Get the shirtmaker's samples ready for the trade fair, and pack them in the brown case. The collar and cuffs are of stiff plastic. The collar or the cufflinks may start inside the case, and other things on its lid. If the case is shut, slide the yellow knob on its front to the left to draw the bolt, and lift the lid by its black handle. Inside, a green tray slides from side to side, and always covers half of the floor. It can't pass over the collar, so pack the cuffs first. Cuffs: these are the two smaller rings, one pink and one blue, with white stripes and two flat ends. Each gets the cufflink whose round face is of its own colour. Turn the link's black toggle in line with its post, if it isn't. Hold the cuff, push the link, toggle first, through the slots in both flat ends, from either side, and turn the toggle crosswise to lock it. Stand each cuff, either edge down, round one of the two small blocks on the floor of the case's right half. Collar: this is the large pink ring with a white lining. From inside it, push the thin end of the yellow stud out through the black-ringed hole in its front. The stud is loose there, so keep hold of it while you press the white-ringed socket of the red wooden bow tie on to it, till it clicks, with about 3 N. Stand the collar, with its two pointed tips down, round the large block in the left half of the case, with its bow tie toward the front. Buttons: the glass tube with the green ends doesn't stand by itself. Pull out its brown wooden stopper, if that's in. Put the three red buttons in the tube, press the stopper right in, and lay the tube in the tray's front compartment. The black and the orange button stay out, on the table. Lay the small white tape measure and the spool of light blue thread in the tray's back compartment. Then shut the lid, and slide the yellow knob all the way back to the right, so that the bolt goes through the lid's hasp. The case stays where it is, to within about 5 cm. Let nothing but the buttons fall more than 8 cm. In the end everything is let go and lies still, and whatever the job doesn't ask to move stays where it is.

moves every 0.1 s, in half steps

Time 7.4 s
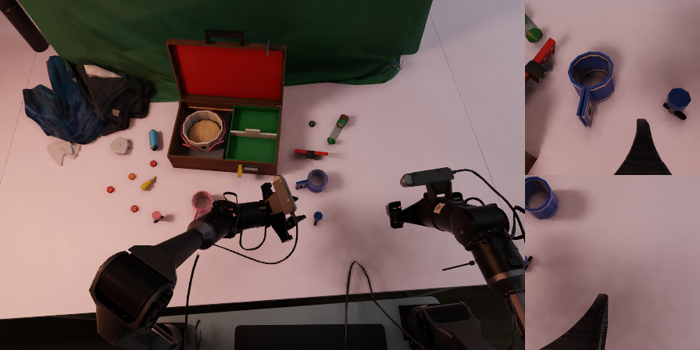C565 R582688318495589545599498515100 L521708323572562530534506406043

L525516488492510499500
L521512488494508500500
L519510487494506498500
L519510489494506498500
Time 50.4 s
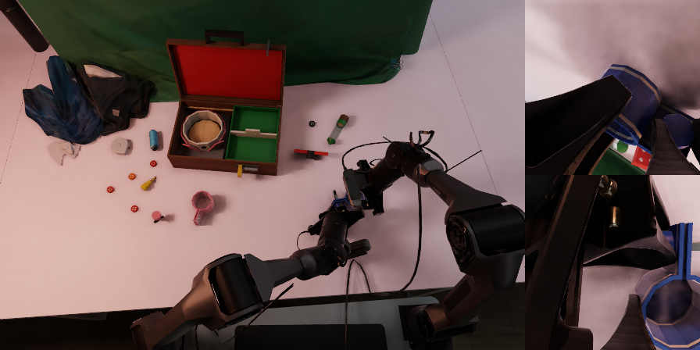C565 R559723334473596495482500598054 L549722329528564571418554484022

L498500506
L498500500
L498500496
L498500496
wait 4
R498500498498500500514
R498500498498500500512
R500500500500500500507
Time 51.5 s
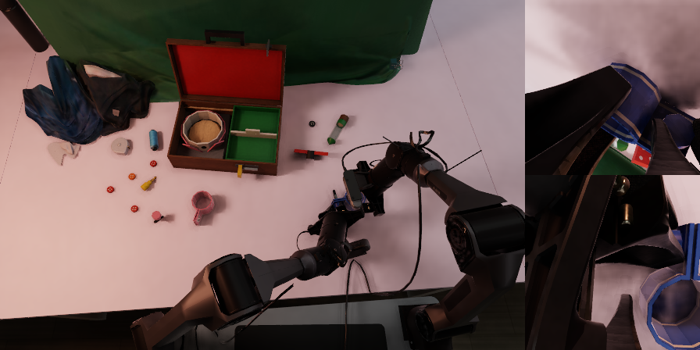C565 R559723333473596493481502598065 L548722329528564572417554484022

R500500506
R500500506
R499500508
R499500508
R499500508
R503488508
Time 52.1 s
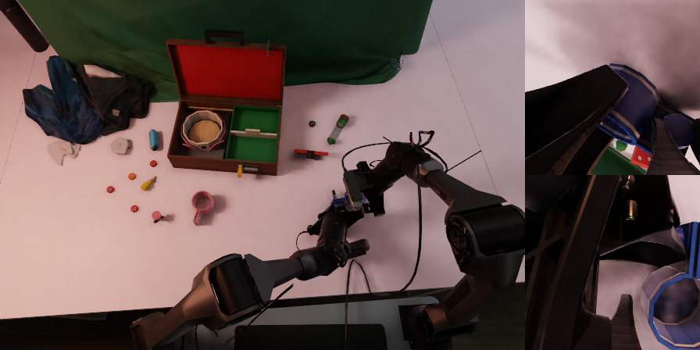C565 R559723333474596493480502598065 L548722329527564572417553484022

R507476509
R510452505504500498500
R512430507506500496500
R501426516511492493500
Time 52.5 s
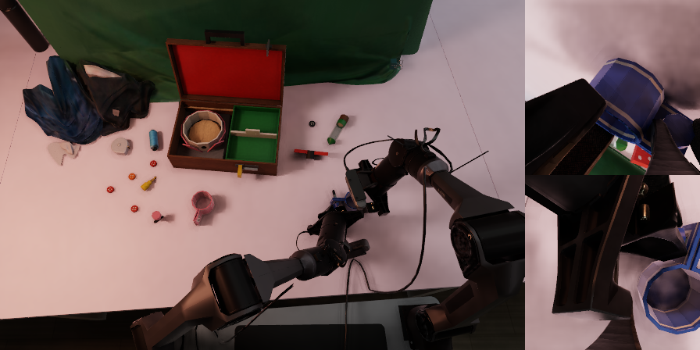C565 R560717332475596492477502597065 L548722329528564572417554484022

R490432525513484489500
R474460550513480487500
R461484569513480487500
R461500569511486489500
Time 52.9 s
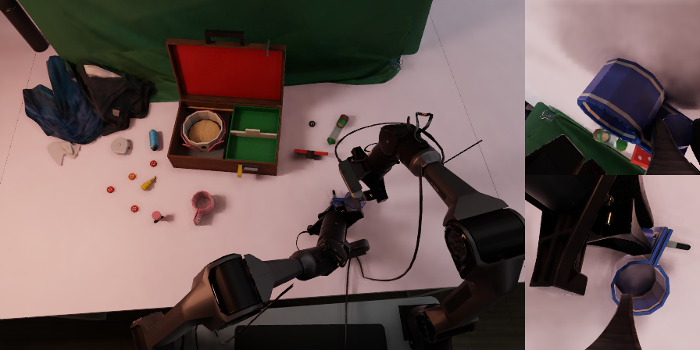C565 R557711339483598495465499593065 L548722329528564572417554484022

R465516568509490491500
R467518564506494494500
R472518560506496496500
R474514552506498496500
